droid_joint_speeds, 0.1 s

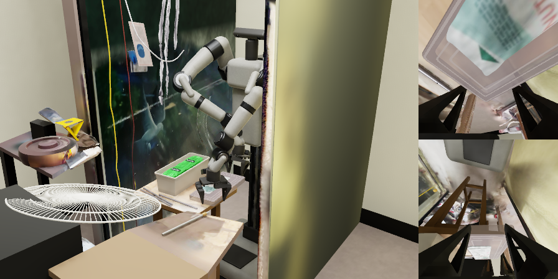R joints -60 8 -118 -109 -60 22 -62, 195 83 20, 27 7 -96, -20 98 2, 65. L joints -73 19 -114 -58 14 -1 -37, 453 171 18, 3 1 -100, -86 51 -2, 88. Camera 1645 1198 853, -71 -62 -34, -66 75 0

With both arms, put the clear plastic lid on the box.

[0.01, 0.00, -0.01, -0.01, -0.02, 0.02, -0.01, 0.27, 0.01, 0.01, 0.01, 0.05, -0.01, -0.05, -0.02, 0.02]
